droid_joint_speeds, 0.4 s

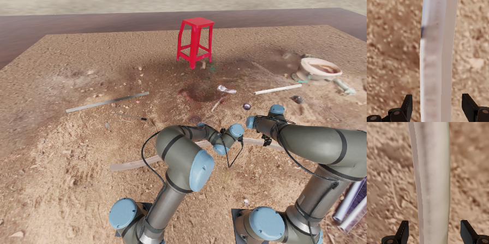R joints -96 -114 -106 -55 82 -87, 528 -525 72, -9 -11 -99, 99 -14 -8, 68. L joints -130 -129 -91 -35 106 42, 517 -215 69, 36 2 -93, -92 -17 -36, 68. Camera -97 43 994, 64 3 -76, 6 -100 1

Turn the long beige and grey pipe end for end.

[0.00, -0.02, -0.01, 0.03, 0.00, 0.00, 0.22, 0.01, -0.02, 0.00, 0.02, 0.00, 0.01, 0.23]
